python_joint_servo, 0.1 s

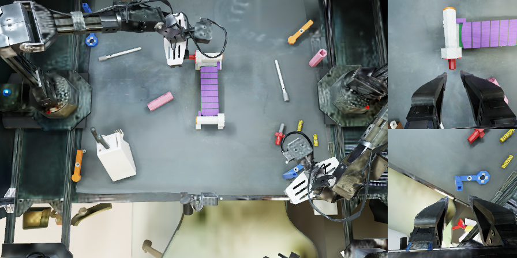R joints 55 1 17 -9 75 118, -265 -255 136, 14 9 -99, 52 -86 -1, 35. L joints 18 7 17 -7 47 22, 124 57 97, 0 -31 -95, -100 1 0, 23. Camera -291 28 1039, 18 1 -98, -1 -100 -1
right.servo_j([0.968, 0.015, 0.293, -0.165, 1.314, 2.062])
right.gripper.move(0.035)
left.servo_j([0.322, 0.130, 0.295, -0.124, 0.825, 0.392])
left.gripper.move(0.023)

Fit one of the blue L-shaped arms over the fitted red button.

right.servo_j([0.967, 0.019, 0.296, -0.170, 1.314, 2.062])
left.gripper.move(0.022)
